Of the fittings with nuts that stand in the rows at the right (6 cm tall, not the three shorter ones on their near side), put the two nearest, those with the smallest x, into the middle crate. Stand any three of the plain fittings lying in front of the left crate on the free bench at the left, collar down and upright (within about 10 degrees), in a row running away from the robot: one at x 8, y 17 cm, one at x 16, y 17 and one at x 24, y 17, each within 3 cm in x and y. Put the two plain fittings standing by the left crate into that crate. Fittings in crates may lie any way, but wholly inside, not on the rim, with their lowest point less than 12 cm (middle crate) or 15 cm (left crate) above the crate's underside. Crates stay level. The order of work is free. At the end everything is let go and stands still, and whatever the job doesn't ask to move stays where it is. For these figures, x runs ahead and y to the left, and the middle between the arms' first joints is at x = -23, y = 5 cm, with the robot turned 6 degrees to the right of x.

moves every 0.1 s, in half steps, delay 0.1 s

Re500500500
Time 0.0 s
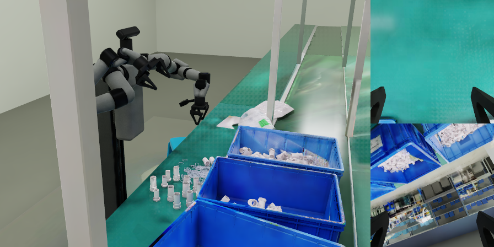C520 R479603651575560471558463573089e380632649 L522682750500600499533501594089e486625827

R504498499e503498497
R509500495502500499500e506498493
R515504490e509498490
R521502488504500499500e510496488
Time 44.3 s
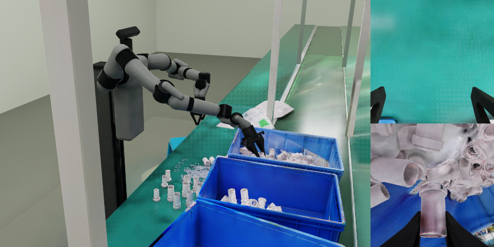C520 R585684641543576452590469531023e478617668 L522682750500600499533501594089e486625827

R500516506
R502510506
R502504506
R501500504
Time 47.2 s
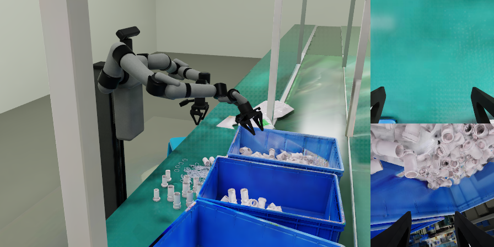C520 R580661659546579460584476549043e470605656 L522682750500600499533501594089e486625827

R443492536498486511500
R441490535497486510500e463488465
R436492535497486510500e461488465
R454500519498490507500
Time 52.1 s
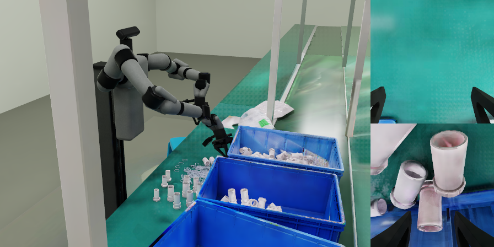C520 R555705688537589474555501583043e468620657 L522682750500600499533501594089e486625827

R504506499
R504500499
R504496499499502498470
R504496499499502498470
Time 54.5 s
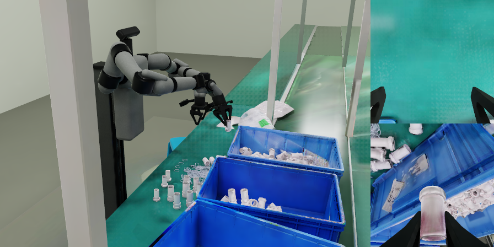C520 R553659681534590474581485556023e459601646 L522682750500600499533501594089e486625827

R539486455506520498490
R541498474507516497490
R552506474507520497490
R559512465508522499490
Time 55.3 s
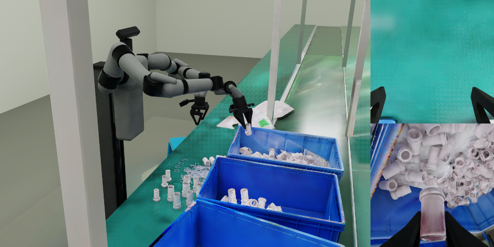C520 R574661664530591473594478527023e470606655 L522682750500600499533501594089e486625827

R544546486507518495490
R537542490507516495490
R522558496506516500490
R519558499506516498490
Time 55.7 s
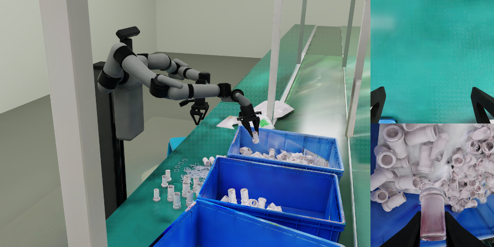C520 R581669660529592473595475515023e476610663 L522682750500600499533501594089e486625827

R517554500505514496490
R513546501505510496490
R506524500504506499490
R503518501
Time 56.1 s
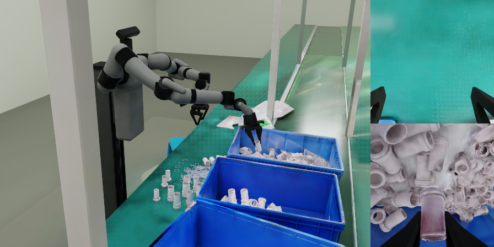C520 R583678659528592474596473507023e479613669 L522682750500600499533501594089e486625827

R504520500
R503524501499502498490
R501524502
R503518501
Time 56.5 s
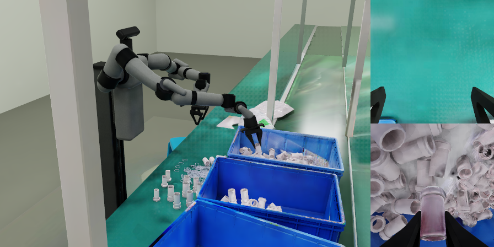C520 R583682660528592474596472506023e480614671 L522682750500600499533501594089e486625827

R502514499
R503514501
R503516501
R501512502
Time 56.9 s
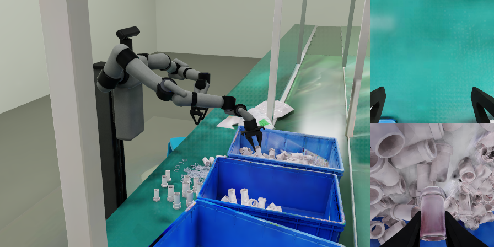C520 R584684659528592473596472505023e481615673 L522682750500600499533501594089e486625827

R501506502
hold
hold
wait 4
R500500500500500500522
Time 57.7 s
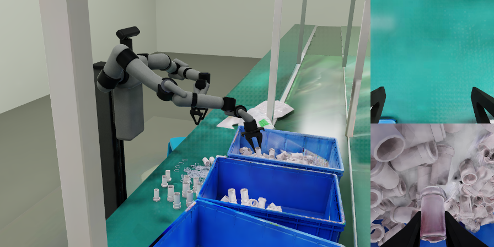C520 R584685659528592474596472506023e481616673 L522682750500600499533501594089e486625827

R500500500500500500522
R500500500500500500516
hold
hold
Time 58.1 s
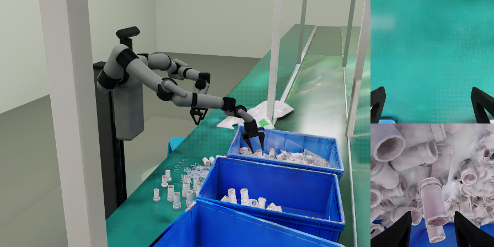C520 R584685659528592473596472506043e481616673 L522682750500600499533501594089e486625827

hold
hold
R498472501
R498444501
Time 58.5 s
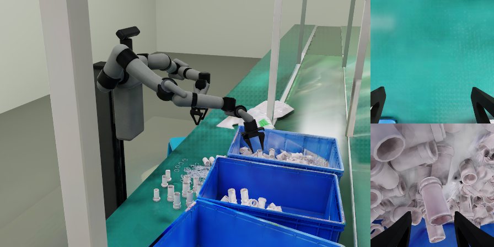C520 R584684660529592475596472506043e480614672 L522682750500600499533501594089e486625827

R494412500
R491386486
R485380489
R481386490
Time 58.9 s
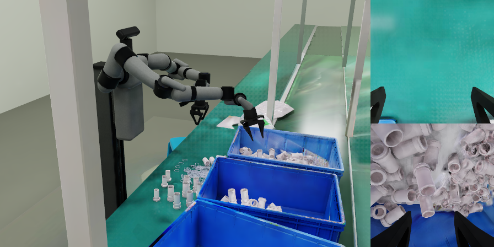C520 R583665662529592475596471507043e477609666 L522682750500600499533501594089e486625827

R481406490
R486422490
R489458493
R492486495
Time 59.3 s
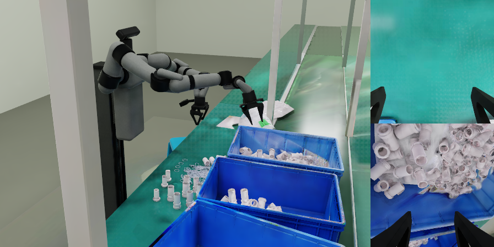C520 R581649661530592474595471507043e475602662 L522682750500600499533501594089e486625827

R494500496
R492504497
R492504497
R492504497
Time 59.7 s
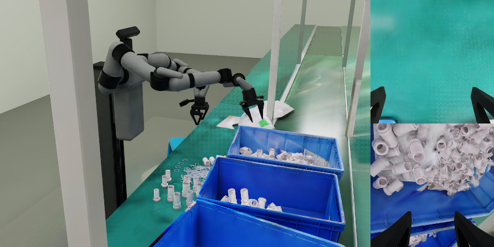C520 R581649661530592474595471507043e475601662 L522682750500600499533501594089e486625827

R495502498
hold
hold
hold
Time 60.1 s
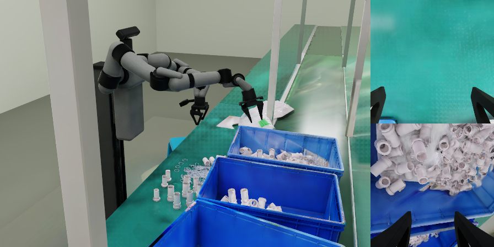C520 R580649661529592474596471506043e475601661 L522682750500600499533501594089e486625827

hold
L502502489497492503460
L504504477493482509460
L507506467488472513460e510494492
L508504465487468516479e511484496
